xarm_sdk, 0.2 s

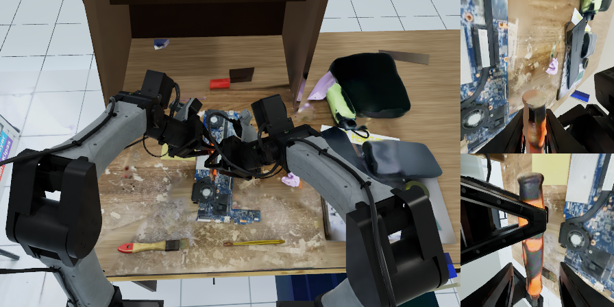R 312 12 131, 7 75 -65, 2 -66 -75, 46. L 363 25 126, 3 -75 -66, 6 -66 75, 21. Camera -15 -12 787, 48 -1 -88, 1 -100 1
right.set_servo_cartesian([311.5, 11.8, 131.3, -130.9, -3.5, -2.6])
right.set_gripper_position(399)
left.set_servo_cartesian([362.8, 24.7, 126.1, 131.6, 1.3, 3.5])
left.set_gripper_position(180)

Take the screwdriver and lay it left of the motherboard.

right.set_servo_cartesian([313.0, -35.9, 158.5, -131.1, -4.4, -2.8])
right.set_gripper_position(398)
left.set_servo_cartesian([362.3, 42.7, 128.7, 137.2, -0.2, 0.3])
left.set_gripper_position(0)
